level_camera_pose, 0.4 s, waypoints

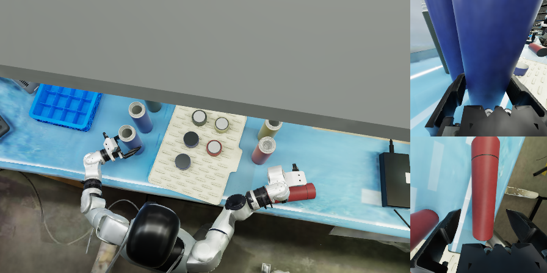R 280 1241 181, 29 95 -11, 13 -15 -98, 84. L -266 1242 366, 87 7 49, 49 -1 -87, 62. Camera 1328, 0 96 29, 100 0 0
R570810295529595489513485402084 L434810342587507549549499413062

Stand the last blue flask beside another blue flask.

R571810294531594488513483402085 L434810342587507549549499413021
